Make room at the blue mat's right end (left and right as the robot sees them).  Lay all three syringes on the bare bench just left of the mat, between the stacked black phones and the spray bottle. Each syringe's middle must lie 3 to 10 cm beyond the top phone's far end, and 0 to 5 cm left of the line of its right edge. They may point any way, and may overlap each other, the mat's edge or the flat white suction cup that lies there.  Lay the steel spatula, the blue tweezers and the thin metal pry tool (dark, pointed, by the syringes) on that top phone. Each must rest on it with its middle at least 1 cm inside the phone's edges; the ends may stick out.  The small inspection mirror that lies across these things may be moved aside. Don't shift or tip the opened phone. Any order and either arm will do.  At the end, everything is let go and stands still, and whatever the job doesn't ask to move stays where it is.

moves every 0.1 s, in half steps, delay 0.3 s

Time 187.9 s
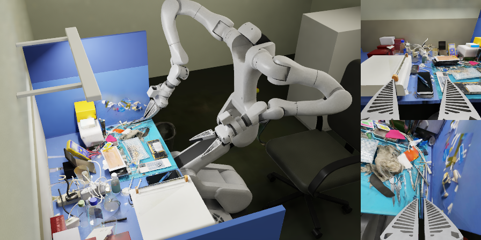C535 R450803696445583497456474586011e487663748 L517770581414539468466501594119e671710594

R504510501
R502510501
R502510501
R502510501
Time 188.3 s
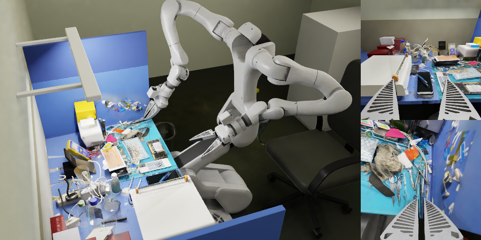C535 R450804696445584497456474586011e486664748 L517770581414539468466501594119e671710594

R503508499
R504508500
R503508499
R503508499
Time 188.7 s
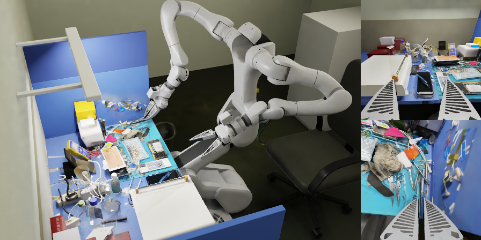C535 R450805696445583497456474586011e486664747 L517770581414539468466501594119e671710594

R503506499500498500489
R504506500500498500489
R504506501
R506506500
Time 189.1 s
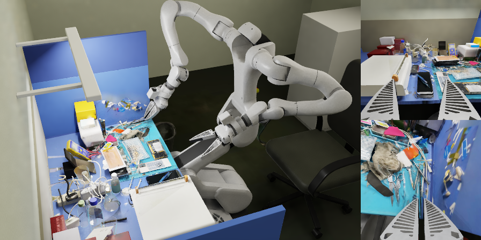C535 R449806696445583497456474586006e486665747 L517770581414539468466501594119e671710594

R506506500
R504506500
R504504500
R506504500
R506504500
R504504500
R506500500
R507494498
R503494497501498498514
R497496497500498500509
R495496496500500500507
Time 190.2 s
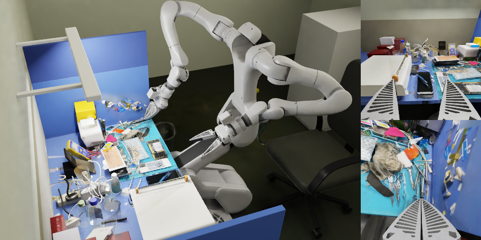C535 R450806696445583497456474586000e486665747 L517770581414539468466501594119e671710594

R493498495
R491496495
R495496492
R495496492
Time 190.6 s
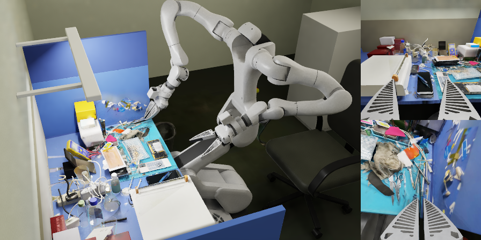C535 R450805696445584497456474586009e486664747 L517770581414539468466501594119e671710594

R493496491
R493496491498498499500e503502514
R495496492e505504515
R495496492
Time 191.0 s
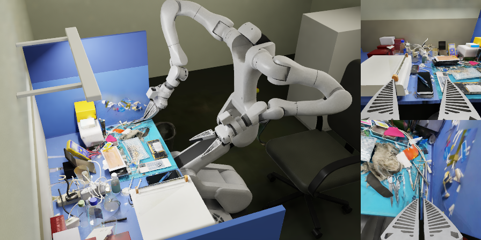C535 R449805696445584497456474586008e486664747 L517770581414539468466501594119e671710594

R497496490
R497496490
R497496490
R498496493
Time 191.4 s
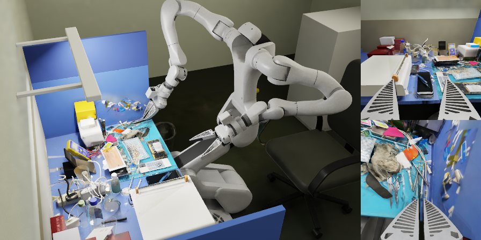C535 R448805696446584497455474586008e487664749 L517770581414539468466501594119e671710594

R498498495
hold
hold
hold
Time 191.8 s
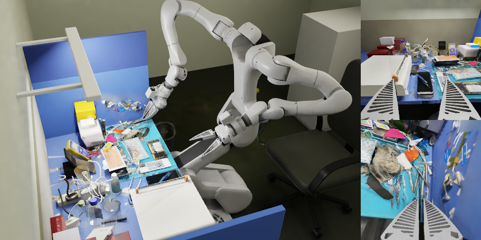C535 R448805695446584496455475586008e487664749 L517770581414539468466501594119e671710594

hold
R500502500
R500504500
R502506501
R502508501
R502508501
R502508501
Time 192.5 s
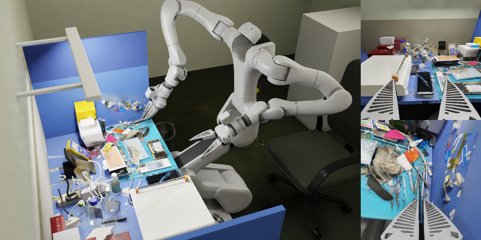C535 R447805695445584496455475586008e487664749 L517770581414539468466501594119e671710594

R502508501e500514511
R499504502e502512511
R502506505
R502504505
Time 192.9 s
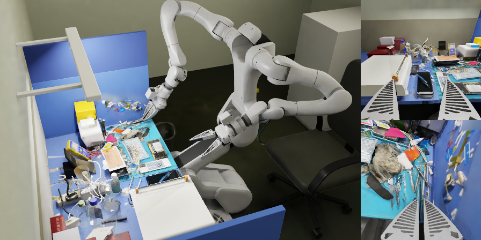C535 R448806695445584496455475585008e486665749 L517770581414539468466501594119e671710594

R502504505
R502502505
R502502505
R501502503
hold
hold
R499502502
R499504502
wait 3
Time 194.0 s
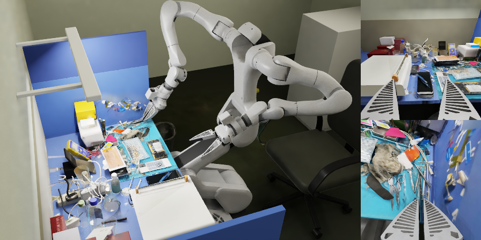C535 R448806695446584496455475586008e487667750 L517770581414539468466501594119e671710594

hold
R500500500500500500492
R500500500500500500492
hold
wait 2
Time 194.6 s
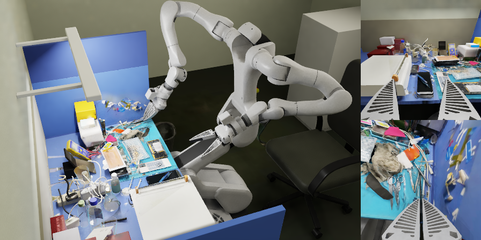C535 R448807695446584496455475586003e486667750 L517770581414539468466501594119e671710594

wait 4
R506498502
R512494507
R509478504
R504460500
R501442485
R505434474
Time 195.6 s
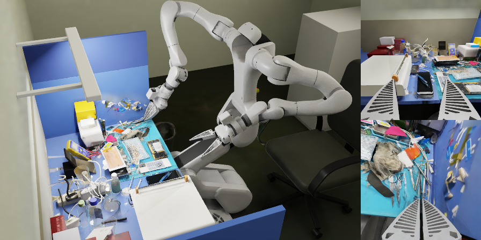C535 R449806696446584496454475585002e487666750 L517770581414539468466501594119e671710594

R505428463
R507428464
R500452477
R495478490
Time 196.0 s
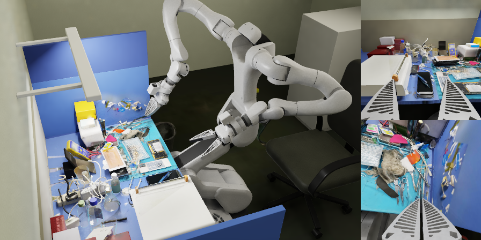C535 R451797693446584497455475586002e489660751 L517770581414539468466501594119e671710594

R497494497
R499496497
R499496497
R499496497
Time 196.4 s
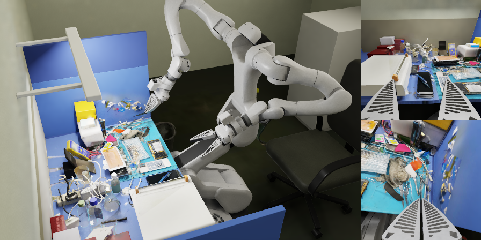C535 R452790690446584496455475586002e491656751 L517770581414539468466501594119e671710594

R499496497
hold
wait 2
R494500493499498502498e499500497
R478502479501494503498e492502482
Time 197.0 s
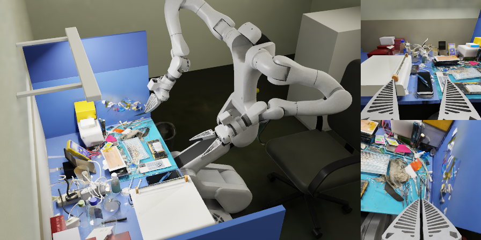C535 R452789689446584496455475586002e491655751 L517770581414539468466501594119e671710594

R457506454504488506498e480506456
R446514426507484505498e472512432
R447520397507480505498e467520411
R457524364503476503498e469528396
R481532330501472498498e473540385
R510536303498472495498e478552376
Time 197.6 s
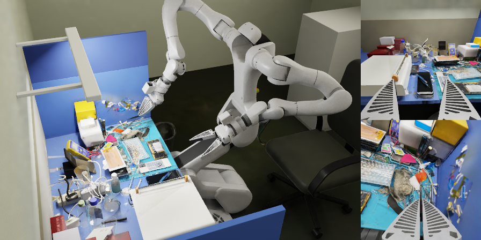C535 R442788677442581493449471581002e488657741 L517770581414539468466501594119e671710594

R545540284495472490498e488562372
R584542277491474484498e500568374
R614538282488476481498e512572383
R636534299487478478498e520570394
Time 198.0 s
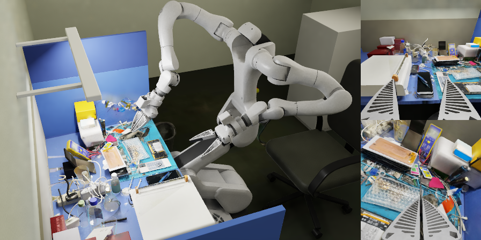C535 R439791640445581481435473571002e483664720 L517770581414539468466501594119e671710594

R643526325488480476498e526566407
R635520358489484479498e528556425
R609514398492488482498e525544445
R573512442496494488498e517530466
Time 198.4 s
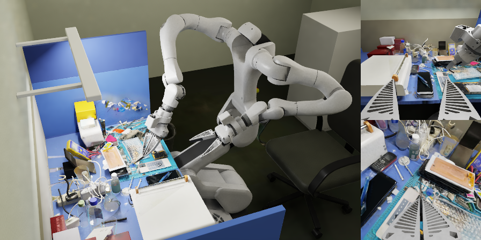C535 R460795597460585465422488562002e485676698 L517770581414539468466501594119e671710594

R534510478500498494498e508516486
R512508496
R506506500
R506506500
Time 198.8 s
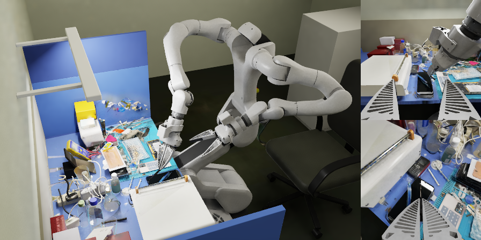C535 R477796578471586458418500557002e489683688 L517770581414539468466501594119e671710594

R506506500
R506506500
R504504500
hold
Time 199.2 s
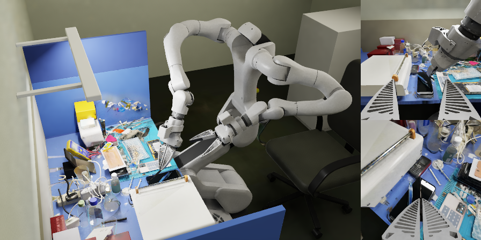C535 R478796578471586459418500557002e490683688 L517770581414539468466501594119e671710594

hold
hold
R500512500
R500524500
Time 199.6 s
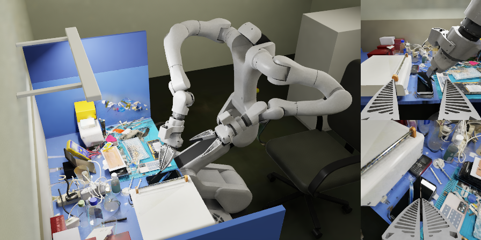C535 R478797578472587459417500556002e490684687 L517770581414539468466501594119e671710594

R498530499
R495524502
R495516502
R495506502499500502514e495516507
R495502502499500502509e495514509
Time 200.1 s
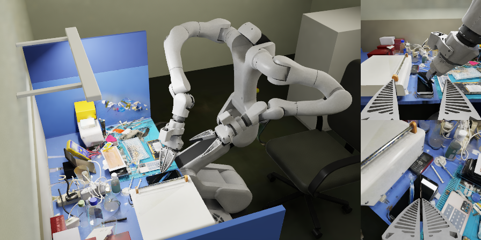C535 R479800578472587459417500556002e490686687 L517770581414539468466501594119e671710594

R497496501500500500506
R497492503
R497452501
R495416502
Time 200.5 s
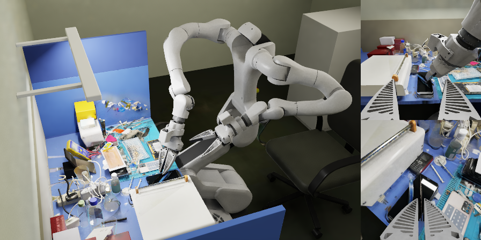C535 R479801578472586459418500557011e489688688 L517770581414539468466501594119e671710594

R487434500
R487472501
R493494502
R495496502
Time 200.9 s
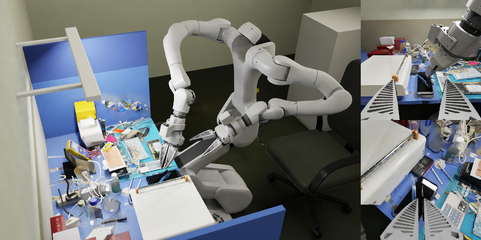C535 R480793578472587459417501556011e489684689 L517770581414539468466501594119e671710594

R494496500
R494496500
R496496500
hold
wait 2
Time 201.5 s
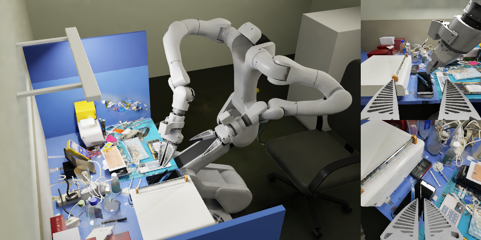C535 R479791578472587459417500556011e489682689 L517770581414539468466501594119e671710594

R482502514499502502500e494496511
R433506554502510505500e484484532
R367508608505520510500e472470564
R324502660505528515500e466456596
R311496707505536515500e468446625
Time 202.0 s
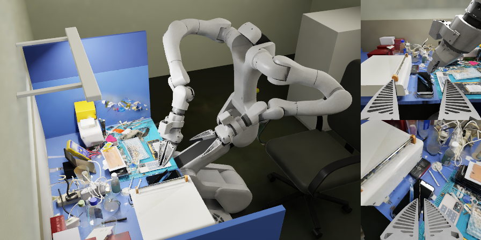C535 R476791581471587460418499557011e488680692 L517770581414539468466501594119e671710594

R323492743505542510500e479444646
R357492760500546506500e495448661
R405494757496546500500e511456664
R458498732491544495500e528468658
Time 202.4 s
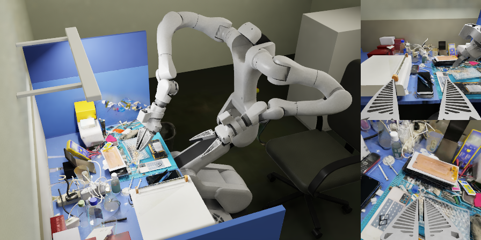C535 R444794617456586472432489572011e483673711 L517770581414539468466501594119e671710594

R497502691488540493500e536482642
R524506641486536492500e541494618
R534506592486528492500e536500586
R521502551491516496500e525502552
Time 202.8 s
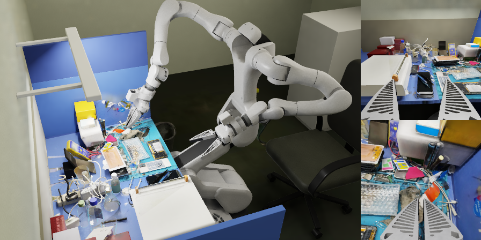C535 R429796668451586487457490590011e485665741 L517770581414539468466501594119e671710594

R506498517494506500500e511500521
hold
hold
hold
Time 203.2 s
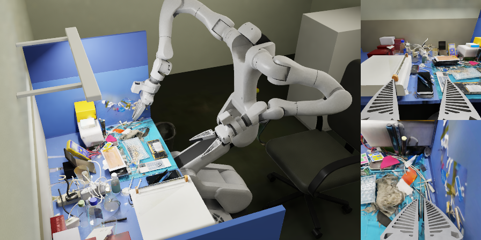C535 R435797686453588488472498596011e490664757 L517770581414539468466501594119e671710594

hold
hold
hold
hold
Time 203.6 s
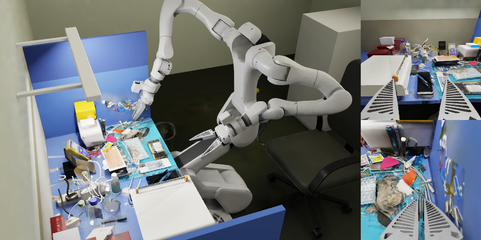C535 R434797686453587488472498596011e491664757 L517770581414539468466501594119e671710594

R500508500
R500514500
R502520501
R504522501503498499500e497536514
R503520499e499540519
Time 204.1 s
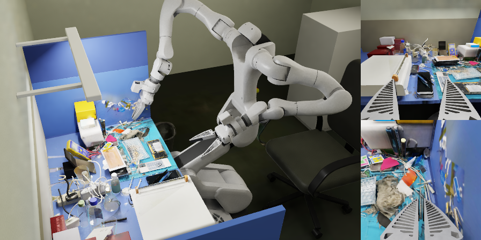C535 R434797686452587487472499596011e491665758 L517770581414539468466501594119e671710594

R509522504
R507520503
R504514500
R503510499e503526514
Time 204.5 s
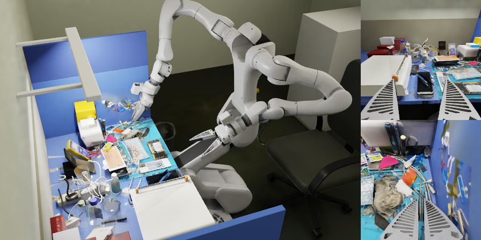C535 R434800686452587487471498596011e490669759 L517770581414539468466501594119e671710594

R501508496e504528517
R507514503
R506514502
R503510499
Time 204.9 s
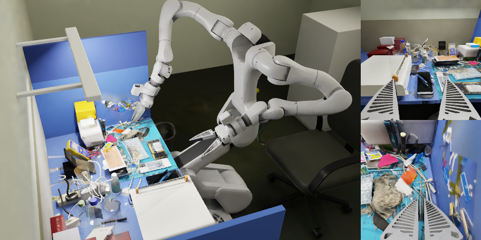C535 R434802685452587487471498596011e490672760 L517770581414539468466501594119e671710594

R503508499
R501506496e504516508
R501506496e503518510
R506512502
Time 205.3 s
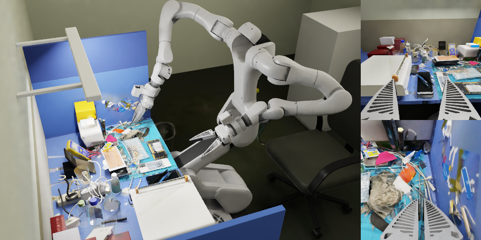C535 R434804686453587488472498596011e490675761 L517770581414539468466501594119e671710594

R506512502
R503508499
R503506499
R503506499
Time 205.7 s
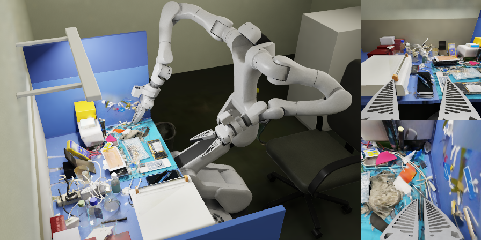C535 R434805686452587488472498596011e490677762 L517770581414539468466501594119e671710594

R501508498
R501508498
R501506496
R502506494
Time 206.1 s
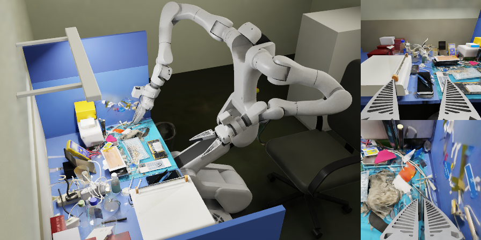C535 R434805686453587488472498596011e490677762 L517770581414539468466501594119e671710594

R502504494e502510505
R500502496e502510505
R504504501
R504504501
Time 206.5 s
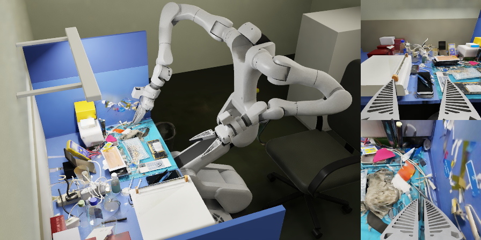C535 R434806686452587488472498596011e490678762 L517770581414539468466501594119e671710594

R504504500
R503502499
hold
hold
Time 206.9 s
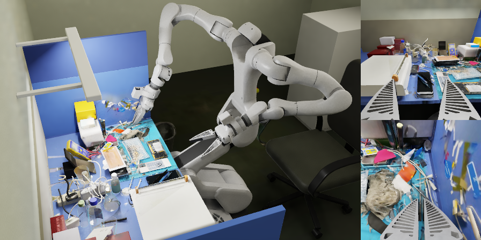C535 R434806686453587488472498596011e490679762 L517770581414539468466501594119e671710594

R500502500
R500504500
hold
hold
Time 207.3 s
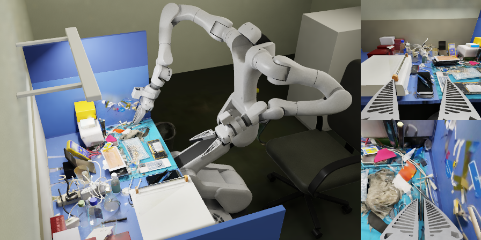C535 R434807686453587488471498596011e490679762 L517770581414539468466501594119e671710594

hold
hold
R499500497500498500489
R499500497500498500489
hold
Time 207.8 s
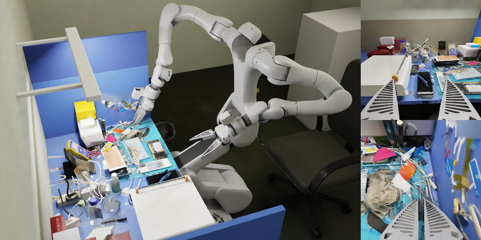C535 R434807686453587488471498596011e490680762 L517770581414539468466501594119e671710594

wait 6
R507498503501500498496
R515498506500500496496
R524498509
R527498514
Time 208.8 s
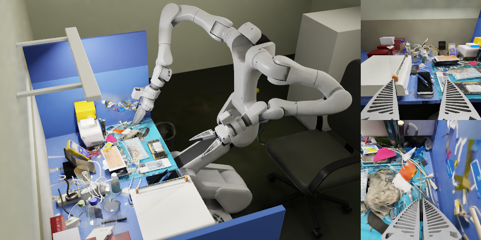C535 R434807686453587488470498596004e490679762 L517770581414539468466501594119e671710594

R527498514
R525496514
R526496512
R524496511
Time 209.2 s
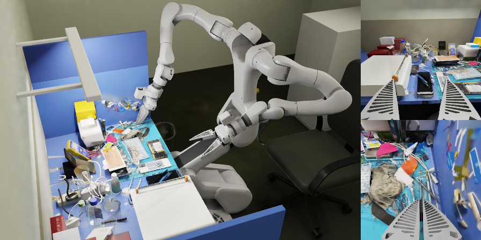C535 R440807687455588487470499595004e492679764 L517770581414539468466501594119e671710594

R524496511
R523496513
R523496513
R522496510
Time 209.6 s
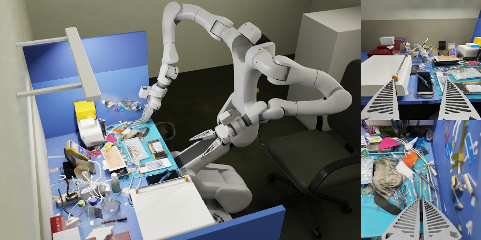C535 R446807688455589487470499595004e494679767 L517770581414539468466501594119e671710594

R524496511
R527498512e514514518
R517482511e516506519
R506466507
